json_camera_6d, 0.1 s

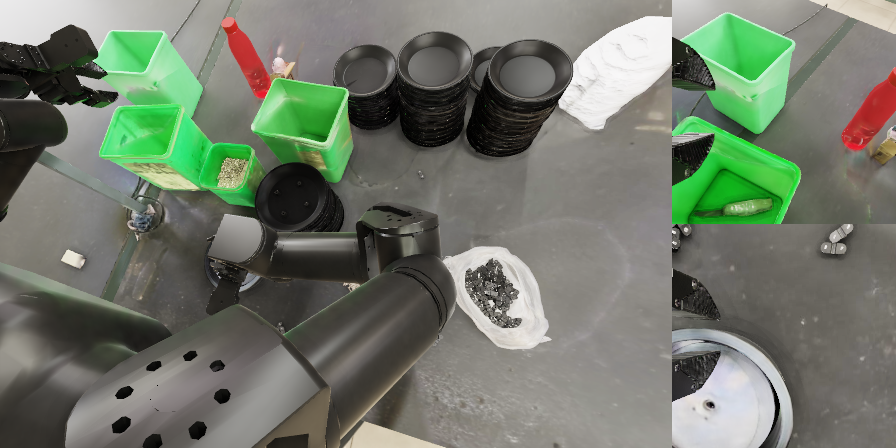R -184 112 870, 1 28 96, -95 -29 9, 28. L -504 -302 762, 9 -27 96, 40 89 21, 38. Camera 857, -18 -33 -93
{"right": {"position": [-0.184, 0.112, 0.870], "rotation": [-0.302, 0.916, -0.264, -0.953, -0.288, 0.091], "gripper": 0.028}, "left": {"position": [-0.504, -0.302, 0.762], "rotation": [0.913, -0.363, -0.188, 0.398, 0.892, 0.213], "gripper": 0.038}}

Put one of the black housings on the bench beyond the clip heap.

{"right": {"position": [-0.184, 0.100, 0.842], "rotation": [-0.330, 0.911, -0.246, -0.944, -0.324, 0.066], "gripper": 0.028}, "left": {"position": [-0.504, -0.302, 0.762], "rotation": [0.913, -0.362, -0.187, 0.398, 0.892, 0.213], "gripper": 0.039}}
